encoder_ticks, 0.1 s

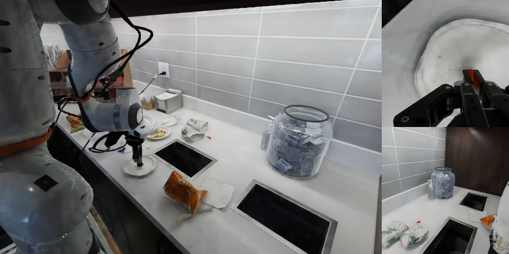R joints 17 10 21 -150 -11 159 82, 327 276 24, -2 -1 -100, 57 82 -2, 10. Camera 43 -365 569, 60 64 -48, 72 -69 -2
2245,2167,2283,342,1925,3854,2982,10

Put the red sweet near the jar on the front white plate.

2249,2181,2277,344,1912,3876,2993,0
